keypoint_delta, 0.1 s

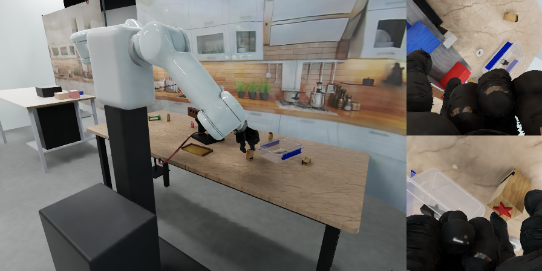R 221 440 1005, -1 100 0, -85 -1 -52, 33, tips -12 -127 195, -13 -173 193, 6 -121 123, 17 -127 123, 27 -118 106. L 19 250 1271, 24 96 14, 56 -2 -83, 37, tips -10 114 197, -14 163 201, 3 115 136, 20 117 137, 34 114 113. Camera 485, 0 34 94, 100 0 0

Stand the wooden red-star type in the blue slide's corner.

R500506500497500498504499502t500500500m500500500 L500500500503500496498500503t500500500i500500500m500500500l500500500
